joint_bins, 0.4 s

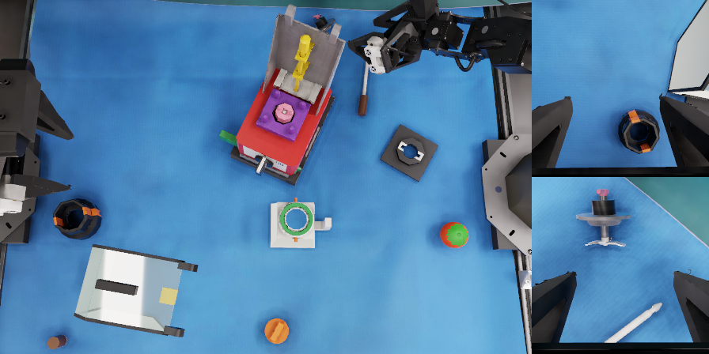R joints -48 5 52 -36 -19 38, 274 -176 57, 44 62 -66, 71 -69 -18, 67. L joints -7 -45 42 1 62 -8, -10 243 241, 0 -48 -88, -100 -4 2, 59. Camera -153 3 790, 22 -1 -97, 1 -100 1

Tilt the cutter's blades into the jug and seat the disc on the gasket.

135 135 120 141 131 120 253 128 116 137 129 128 129 226
